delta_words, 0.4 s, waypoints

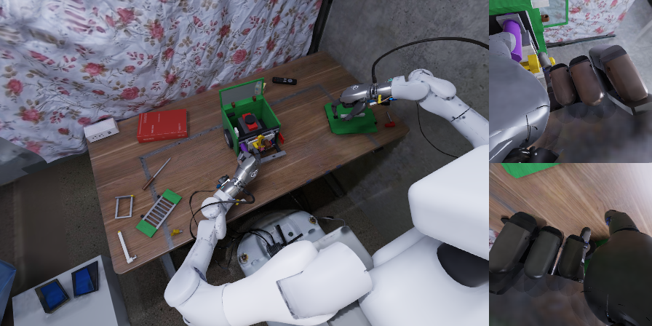R 402 772 686, 0 100 0, 61 0 -80, 29, tips -63 -142 232, -62 -181 230, -25 -142 141, -5 -144 132, 11 -151 128. L 2 826 549, -27 12 96, 73 -62 28, 35, tips -70 142 217, -73 188 220, -35 149 126, -22 154 116, -3 163 109. Camera 963, 0 86 51, 100 0 0

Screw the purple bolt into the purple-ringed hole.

R right 0 tipaway 0 open 2t500499500i501502499l500500500 L right 4 down 19 near 7 tipaway 2 tipright 9 open 2t500500500i500500500
